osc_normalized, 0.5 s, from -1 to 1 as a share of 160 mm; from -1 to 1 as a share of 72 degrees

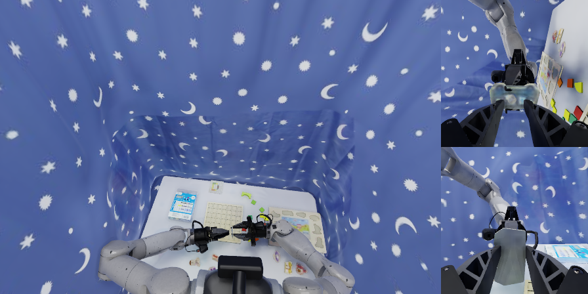R 295 -11 161, -12 98 13, 99 13 -8, 31. L 293 27 158, 14 -99 2, -9 -3 -100, 26. Camera -58 62 1242, 64 2 -77, 5 -100 2

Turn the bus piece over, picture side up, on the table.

[0.000, 0.000, 0.000, 0.000, 0.000, 0.000, 0.41, 0.000, -0.066, 0.004, 0.009, 0.000, 0.010, 0.53]
